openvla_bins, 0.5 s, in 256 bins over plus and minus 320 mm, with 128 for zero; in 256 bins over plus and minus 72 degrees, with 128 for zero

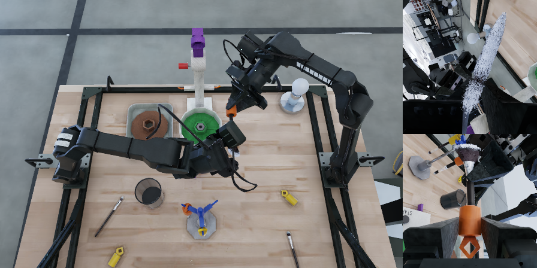R 89 -73 830, -64 77 6, -52 -36 -77, 28. L 83 -9 801, 63 -48 61, -49 36 79, 11. Camera 1020, -1 -42 -91

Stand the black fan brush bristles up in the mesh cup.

128 128 128 128 128 128 0 128 134 125 128 128 128 0
